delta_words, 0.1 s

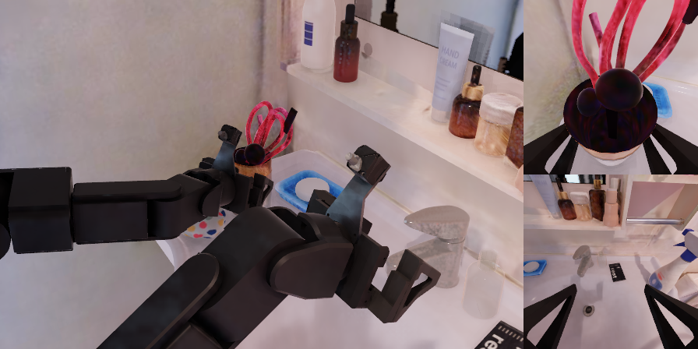R 138 404 506, 78 39 48, 53 -3 -85, 99. L -19 576 924, 52 32 79, 84 -1 -55, 74. Camera 636, 0 52 85, 100 0 0

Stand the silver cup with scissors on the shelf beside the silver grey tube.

R up 2 away 1 L left 1 up 36 near 3 tipaway 2 cw 2 tipright 1 close 41
